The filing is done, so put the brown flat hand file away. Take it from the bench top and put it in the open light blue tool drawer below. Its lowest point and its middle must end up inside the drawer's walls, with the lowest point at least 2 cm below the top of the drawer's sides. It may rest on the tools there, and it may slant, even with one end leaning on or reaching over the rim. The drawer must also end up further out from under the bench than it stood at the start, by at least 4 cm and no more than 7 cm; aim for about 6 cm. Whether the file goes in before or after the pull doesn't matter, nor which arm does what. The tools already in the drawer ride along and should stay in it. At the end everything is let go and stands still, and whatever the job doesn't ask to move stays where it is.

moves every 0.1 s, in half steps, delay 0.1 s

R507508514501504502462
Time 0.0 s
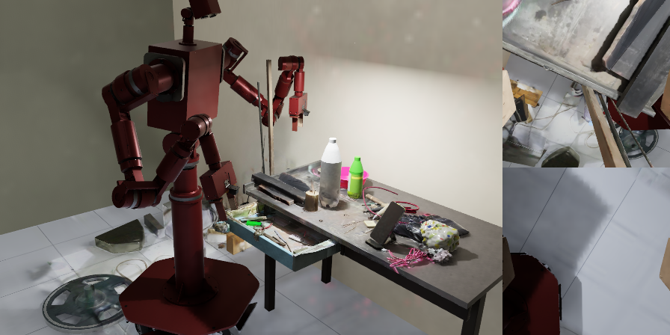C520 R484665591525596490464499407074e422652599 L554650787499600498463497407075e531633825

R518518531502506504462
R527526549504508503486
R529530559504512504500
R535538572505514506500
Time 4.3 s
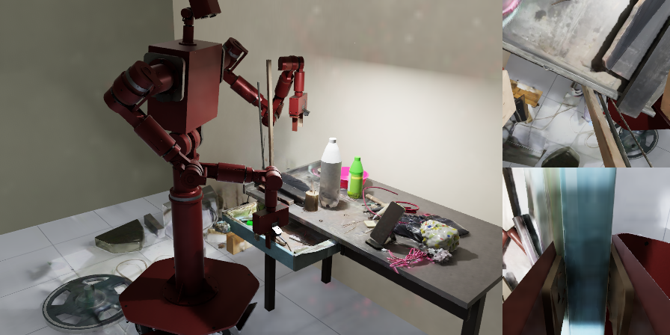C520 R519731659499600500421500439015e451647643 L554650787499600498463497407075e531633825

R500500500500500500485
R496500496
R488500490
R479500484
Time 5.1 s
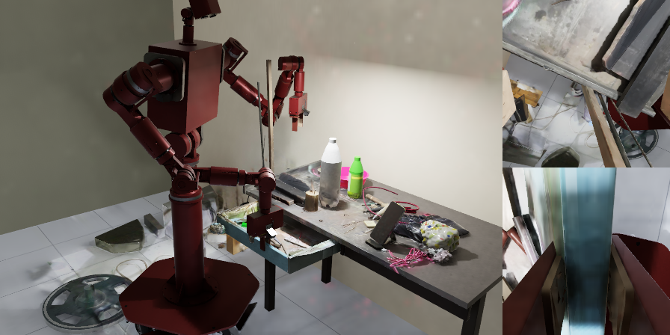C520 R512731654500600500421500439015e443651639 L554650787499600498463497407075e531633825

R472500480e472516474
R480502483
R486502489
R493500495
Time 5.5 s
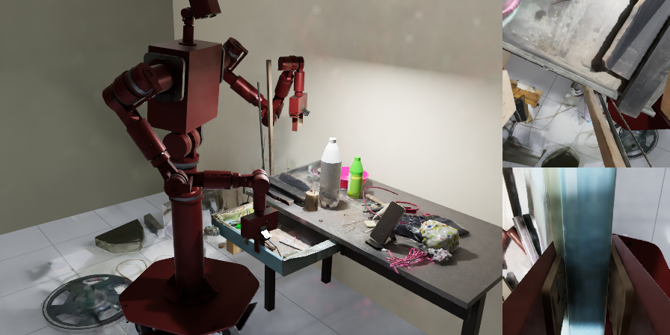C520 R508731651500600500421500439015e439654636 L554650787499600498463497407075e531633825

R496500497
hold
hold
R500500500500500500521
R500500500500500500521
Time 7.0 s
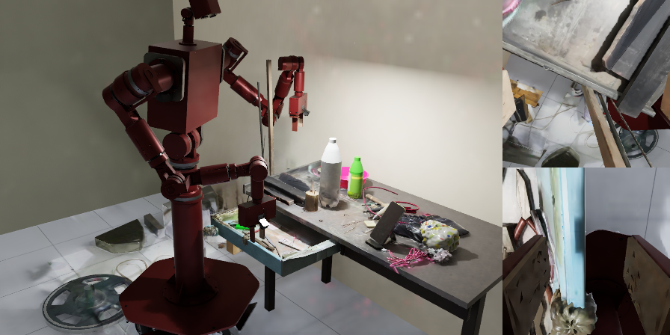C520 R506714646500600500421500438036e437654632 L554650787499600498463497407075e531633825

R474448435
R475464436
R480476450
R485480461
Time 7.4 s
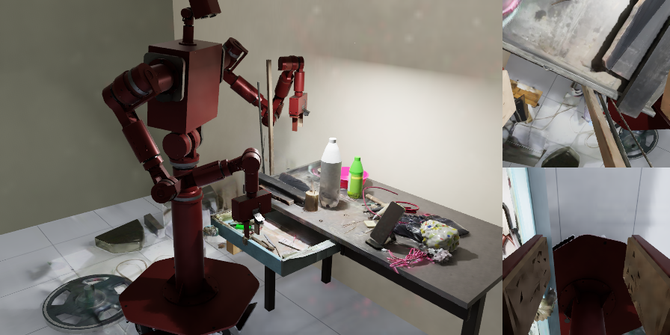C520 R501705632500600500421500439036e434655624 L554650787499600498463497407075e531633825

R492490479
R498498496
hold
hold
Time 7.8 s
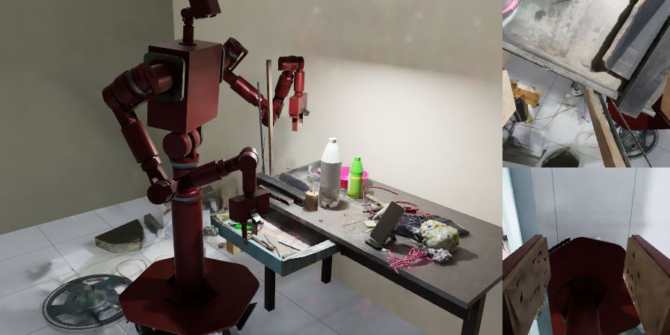C520 R500703630499600500421499439036e433655622 L554650787499600498463497407075e531633825

L504512496501508502460
L510522493501516502460
L515536490500524504483e501486538
L517546489500530504494e502484541
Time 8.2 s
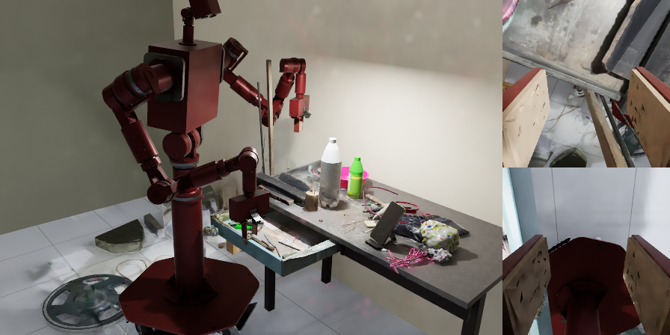C520 R500703630499600500421499439036e433655622 L556655785497600497452496412036e531633827

L521556488501536502500
L522564485501542502500
L523568484501544502500
L525570483500546500500
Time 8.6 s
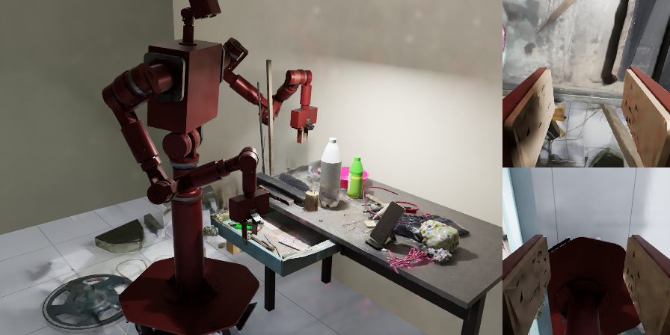C520 R500703630499600500421500439036e433655622 L561668781495600499427496432034e530631832

L523572484499546498500
L523570484499546498500
L523572484499546498500
L522570482499546498500
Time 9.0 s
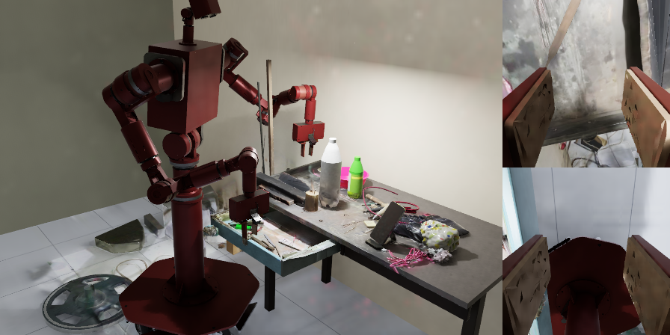C520 R500704630499600500421500439036e433655622 L567684777496600500407496463034e530632832

L522566485499544498500
L522562485498542496500
L518552487498534496500
L513544489498528496500
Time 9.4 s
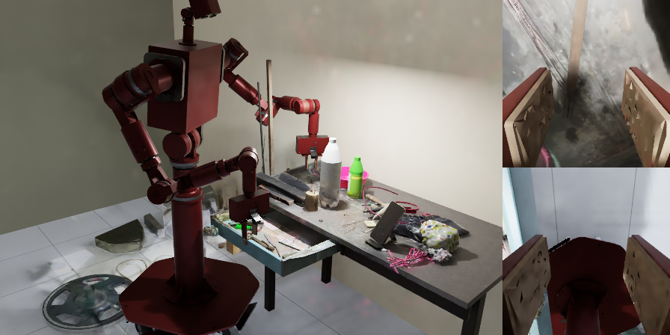C520 R500704630499600500421500439036e433655622 L572697775498600501400499494034e530632831

L510532493499520498500
L506520495500514500500
L503510496500506500500
hold
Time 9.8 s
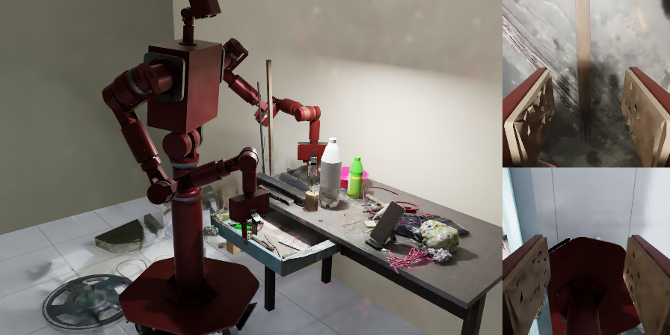C520 R500704630499600500421500439036e433655622 L573702774499600501400499505034e529632830

hold
hold
L503516496499500498493
L504534494499498498493
L502546495
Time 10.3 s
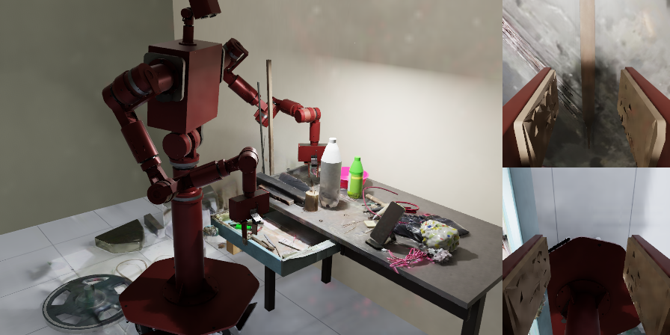C520 R500704630499600500421500439036e433655622 L574705773500600500400500504028e529633829

L502554495
L499542498
L499528498
L500514500
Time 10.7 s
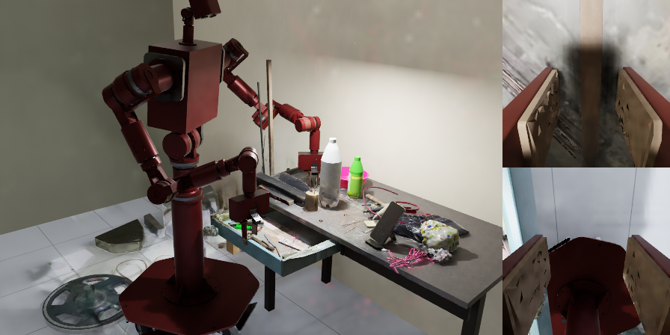C520 R500704630499600500421500439036e433655622 L574714772500600500400500504028e528635827

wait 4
L500502500
hold
L500504500
L500504500
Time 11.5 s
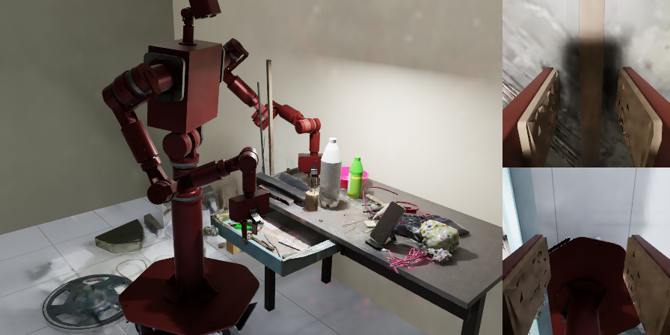C520 R500704630499600500421500439036e433655622 L574715772500600500400500504028e527635827

L500504500
L500504500
L500504500
L500500500
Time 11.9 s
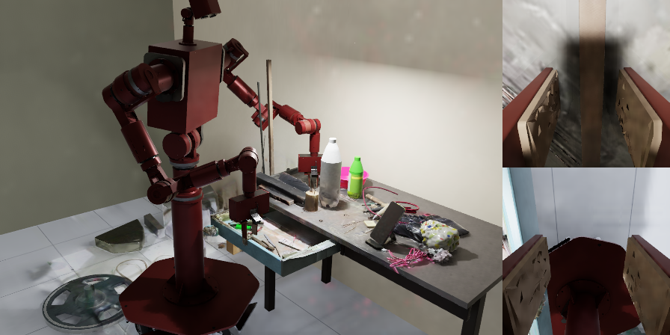C520 R500704630499600500421500439036e433655622 L574716772500600500400500504028e527635827

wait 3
L500500500500500500473
L500500500500500500473
L498502501500500500491
L498500501500500500490
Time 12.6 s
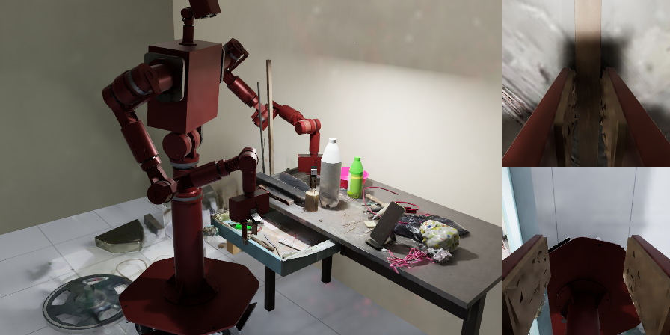C520 R500704630499600500421500439036e433655622 L574716772500600500400500505011e527635827

L498500501500500500490
L500488500
L500476500
L500468500
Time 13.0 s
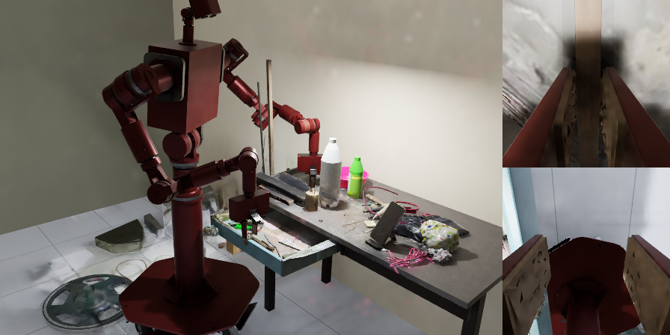C520 R500704630499600500421500439036e433655622 L573714772500600500400500505011e527635827

L500460500
L500478500
L501496502
hold
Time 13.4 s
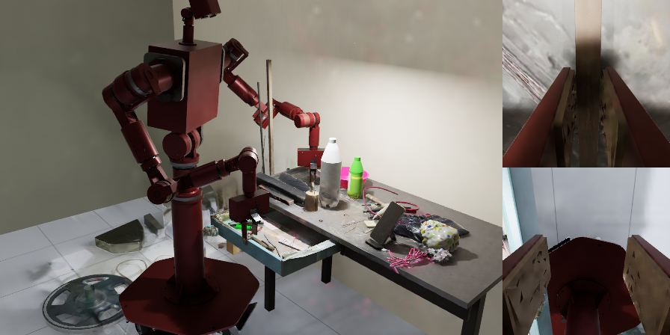C520 R500704630499600500421500439036e433655622 L573709772500600500400500505011e528634829

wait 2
L489496519498494505490
L479490539498490510490
L467486561497486513490
L458480574496482515490
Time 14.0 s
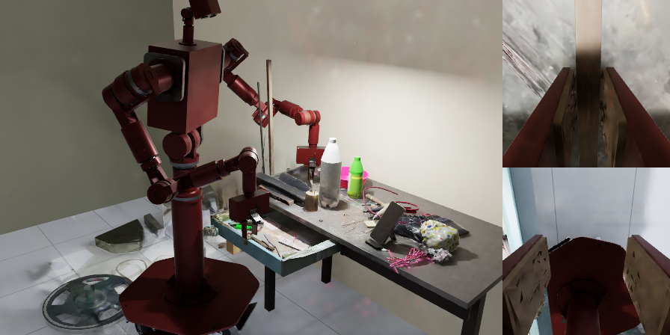C520 R500704630499600500421500439036e433655622 L569706779494600498400494498011e525633836

L448476593495476518490
L438474604496472520490
L427478605501470520490
L424480604503470521490
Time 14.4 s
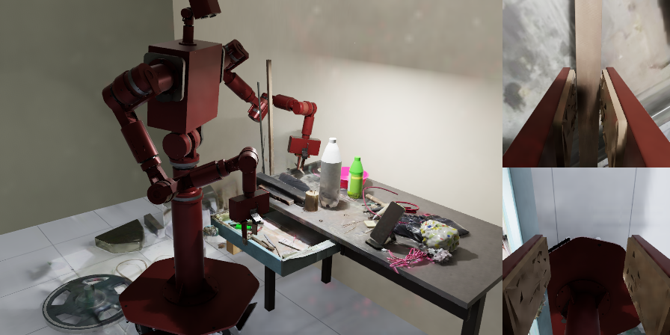C520 R500704630499600500421500439036e433655622 L556701800481598493404480478011e516630853

L411494595505470520490
L404502590509468518490
L391514578513468518490
L386520567515468517490
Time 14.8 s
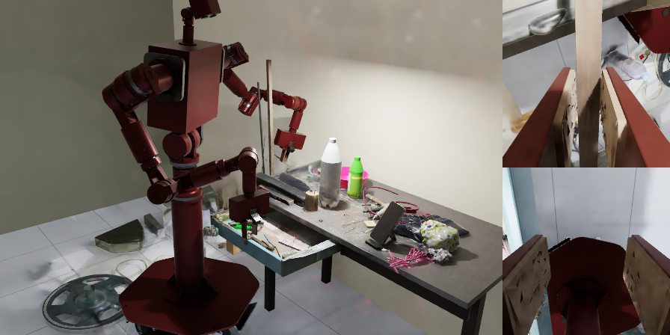C520 R500704630499600500421500439036e433655622 L536701820469595493416470454011e502626868

L379532548514470515490
L376542534514472515490
L382546500511478513490
L383552475506482513490
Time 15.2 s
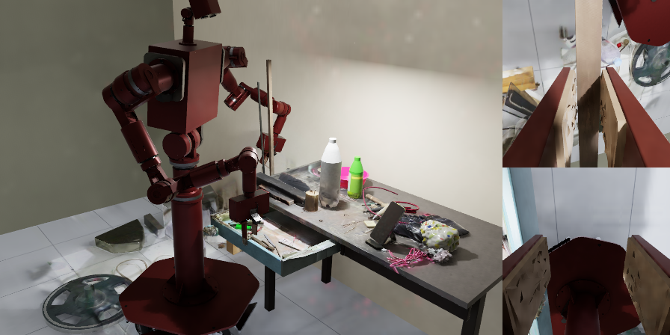C520 R500704630499600500421500439036e433655622 L511709826461592495431468435011e488625875

L390552454502486508490
L393552441500490504490
L400548429497492504490
L403546425496494500490
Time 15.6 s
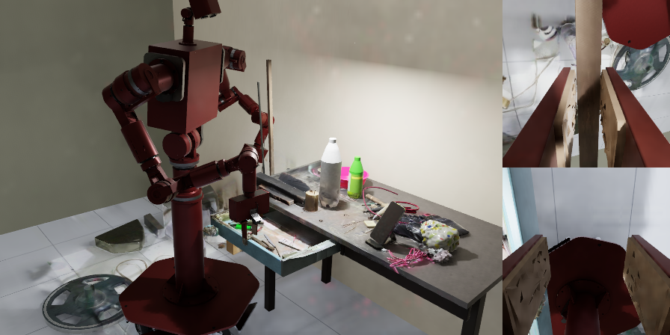C520 R500704630499600500421500439036e433655622 L488720814458590492439465429011e476630872

L407538419494496496490
L406532413494496496490
L412522407495500494490e431534449
L418512402494504492490e431534442
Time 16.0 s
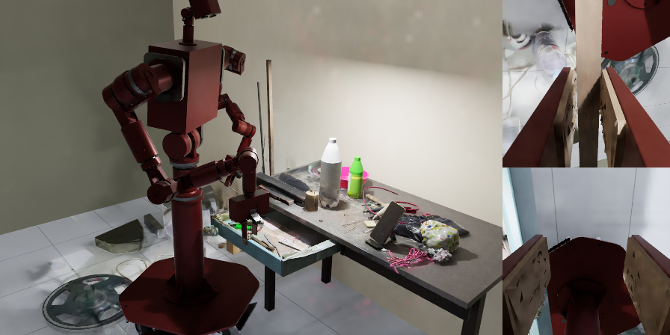C520 R500704630499600500421500439036e433655622 L468727795462592487439465429011e464638862

L438494388496508496490
L458480383499512498490
L492464379501510502490
L522452387501508506490
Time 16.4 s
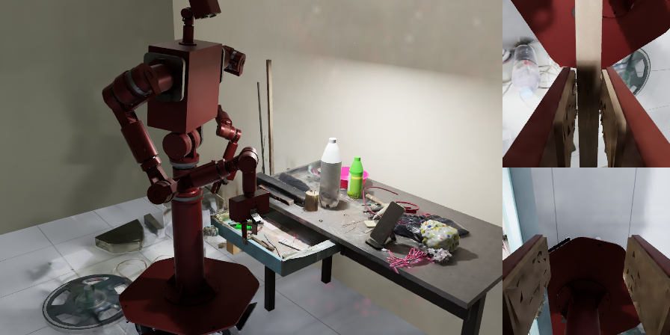C520 R500704630499600500421500439036e433655622 L458723771461592489434464434011e460648844

L553446391496500506490
L573446399495492507490
L580460400498484501490
L583470397501476497490
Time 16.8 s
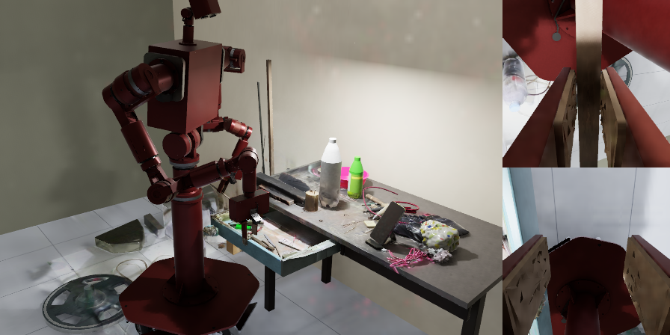C520 R500704630499600500421500439036e433655622 L472713749459590486439461431011e470656823

L581486398503470492490
L585500396505466487490
L583512397501464484490
L584520399497462481490
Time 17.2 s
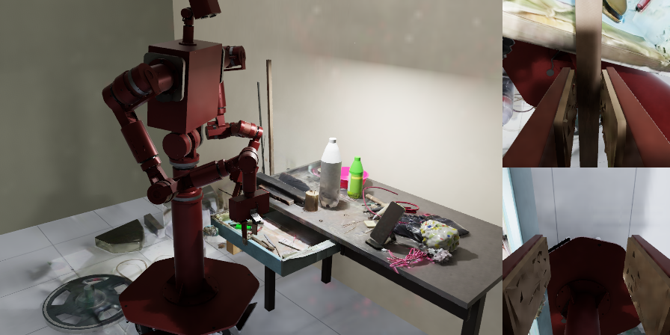C520 R500704630499600500421500439036e433655622 L490713727471593479456467416011e477657805

L579528403491460482490
L574532406484458486490e516496474
L561534416481462489490e517496485
L553538431483468493490
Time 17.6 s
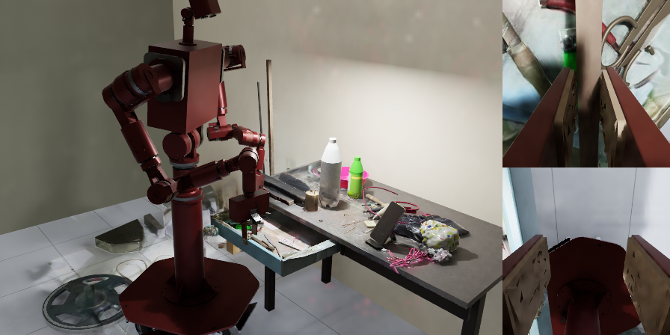C520 R500704630499600500421500439036e433655622 L506719707490592463480462410011e479656796

L542538446487472497490
L532540455491474500490
L525536470496478500490e517496489
L517534480498482501490e524496495
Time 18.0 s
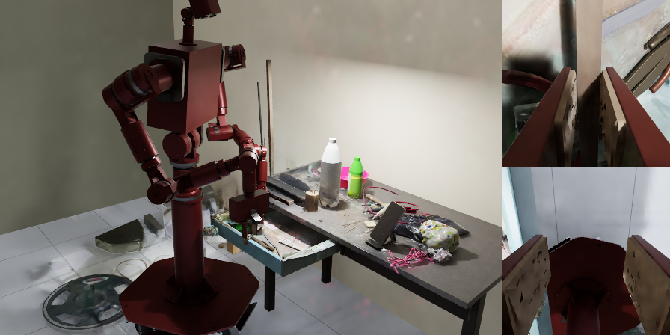C520 R500704630499600500421500439036e433655622 L512728697499590456498456410011e480656792

L513526491498490501490
L508516494498494501490
L503510496
Le508500503
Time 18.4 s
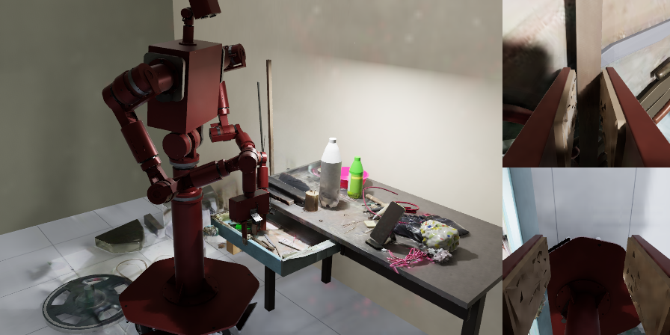C520 R500704630499600500421500439036e433655622 L514733696501590456503456410011e483655792

Le509500505
hold
hold
hold
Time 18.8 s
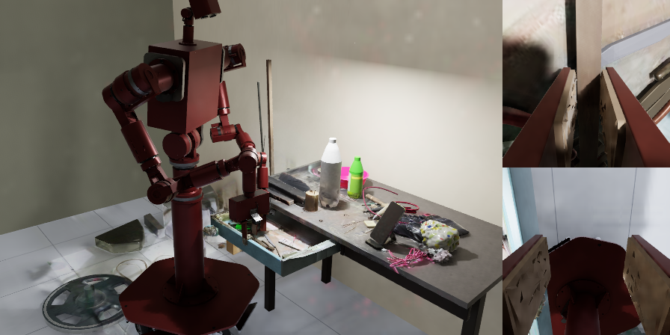C520 R500704630499600500421500439036e433655622 L514733696501590455503455411011e483655792

L500500500500500500514
L500500500500500500514
L500500500500500500505
hold
